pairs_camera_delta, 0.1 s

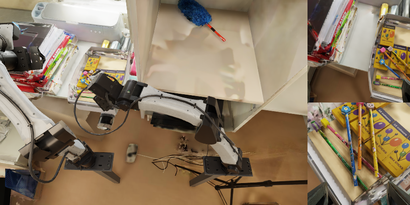R -193 -36 726, -47 -16 87, 71 -65 26, 67. L -419 -142 583, -9 -25 96, 99 -9 7, 98. Camera 825, 2 -50 -87

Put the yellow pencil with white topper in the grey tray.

R: position x=-2 y=+5 z=-12 rotation rx=-0.2 ry=+0.1 rz=+0.3 grip=+1 | L: position x=+0 y=+0 z=+0
